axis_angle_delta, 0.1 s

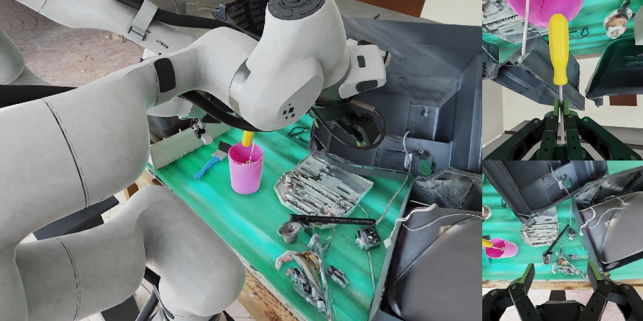R 353 -365 424, 52 -2 -85, -1 -100 2, 85. L 448 -36 291, 90 -22 -39, 24 97 1, 6. Camera -179 -629 865, 52 53 -67, 72 -70 0

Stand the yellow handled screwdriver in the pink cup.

right gripper: 8.5
left position: -0.8 0.6 -4.3; rotation: -0.71 -0.32 -0.63 1.5; gripper: 0.0
